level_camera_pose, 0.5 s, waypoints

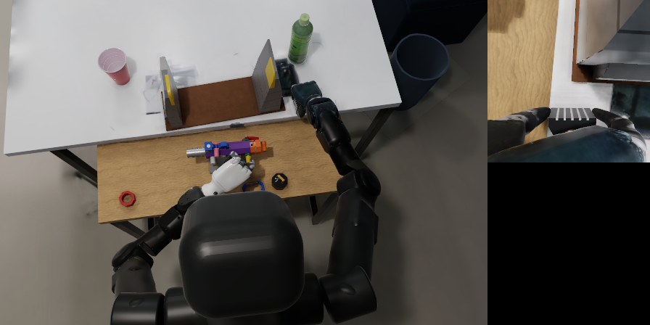R 155 1189 605, -26 96 -5, -23 -1 97, 43, tips -19 91 158, -25 154 173, -25 101 110, -42 106 103, -57 111 98. L 2 1155 404, 41 53 74, 77 -63 3, 15, tips 6 97 163, 3 129 176, 26 102 112, 42 102 104, 58 110 101. Camera 1219, -1 95 33, 100 1 0
R539797401474596495477499597043t500500500i500500500m500500500r500500500l500500500 L500789351541553574577437503015t500500500i500500500m500500500r500500500l500500500

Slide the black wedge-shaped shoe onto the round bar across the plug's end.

R549799382474596497479497598000t500499500 L500789351541554574577437503000i500499500
